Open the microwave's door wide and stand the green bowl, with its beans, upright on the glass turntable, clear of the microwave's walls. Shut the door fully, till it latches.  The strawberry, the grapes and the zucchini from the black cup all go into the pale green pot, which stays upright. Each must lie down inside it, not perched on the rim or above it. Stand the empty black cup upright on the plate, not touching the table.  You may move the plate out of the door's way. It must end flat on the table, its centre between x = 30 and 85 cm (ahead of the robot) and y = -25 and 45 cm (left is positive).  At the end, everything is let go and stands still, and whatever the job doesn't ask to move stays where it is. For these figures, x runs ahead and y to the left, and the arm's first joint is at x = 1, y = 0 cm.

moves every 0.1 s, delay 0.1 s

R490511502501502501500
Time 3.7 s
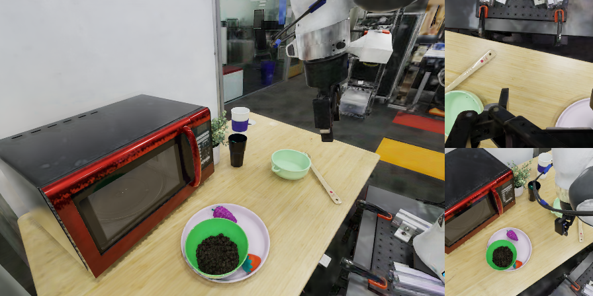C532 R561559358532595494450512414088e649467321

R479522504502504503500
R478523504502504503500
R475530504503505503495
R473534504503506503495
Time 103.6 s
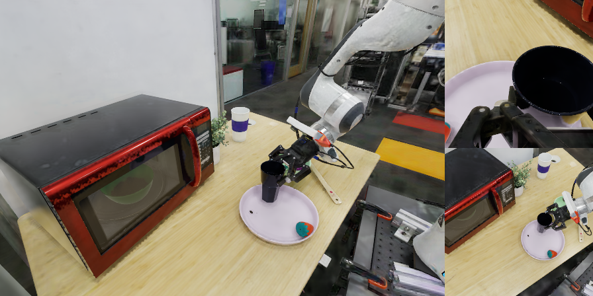C532 R536614384423553463456499590072e617475359

R487508502497503502490
R487505502498503502490
R488502502498503502490
R488499502498503502490
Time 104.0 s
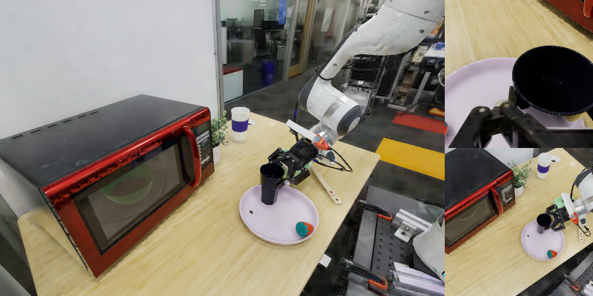C532 R536616384423552463456499590072e615476361

R488499502498503502490
R488499501498503502490
R489499501497503502490
R491500501498502501490
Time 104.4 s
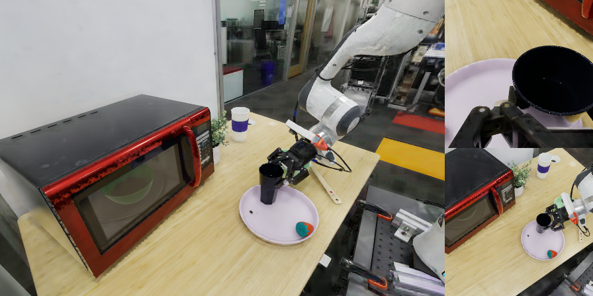C532 R535616384422552464457499590072e615477361

R494499501
R497499501
hold
hold
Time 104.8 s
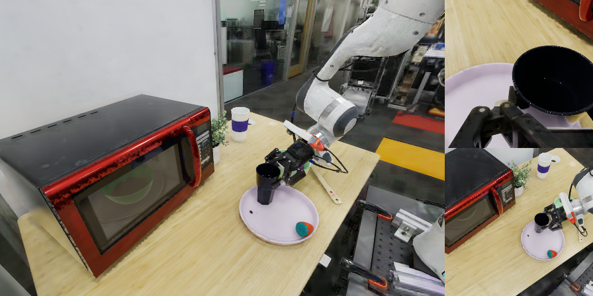C532 R533616384422551464458499591072e614477362

hold
hold
hold
hold
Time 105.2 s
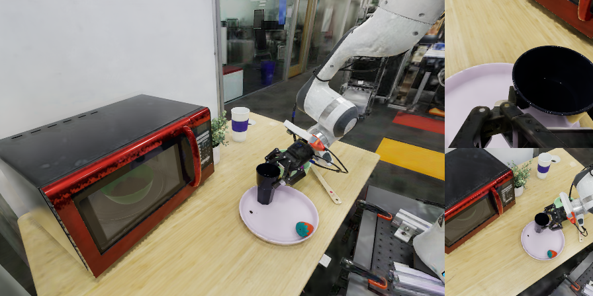C532 R533616384421551464458499591072e614477362

hold
hold
R500499499499500500516
R500499499500500500516
R500499499500500500516
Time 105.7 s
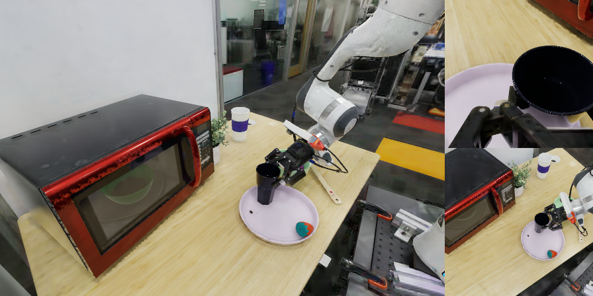C532 R533616384421551464459500591074e614477362

R500499500500500500510
hold
hold
hold
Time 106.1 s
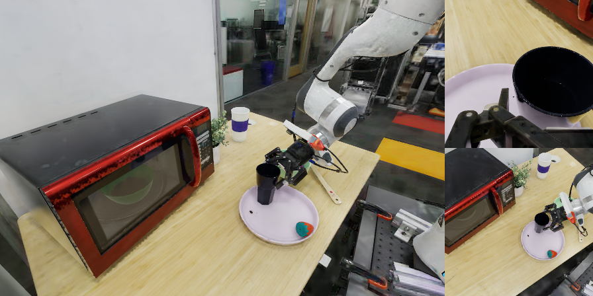C532 R533616384421550464459500591088e615477361

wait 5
R511493504
R522486509
R538471515
R551458518
R542447503502496492500
R528441486503493485500
